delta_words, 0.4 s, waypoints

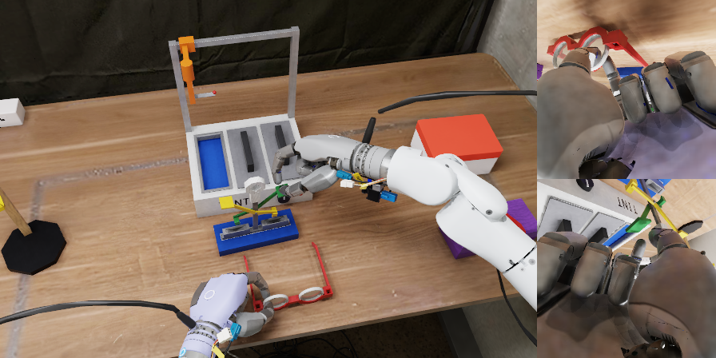R 20 715 532, -56 81 -16, 27 -1 -96, 9, tips -57 -152 226, -55 -168 227, -30 -142 132, -9 -145 128, 10 -152 121. L 3 847 370, 54 81 22, -32 -4 94, 2, tips -49 166 209, -49 178 212, -24 158 120, -4 160 116, 15 165 107. Camera 885, 0 79 61, 100 0 0

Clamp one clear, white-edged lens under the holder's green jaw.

R right 0 close 1 L left 2 up 28 tipaway 0 close 2t500499500i500500500m500500500r500500500
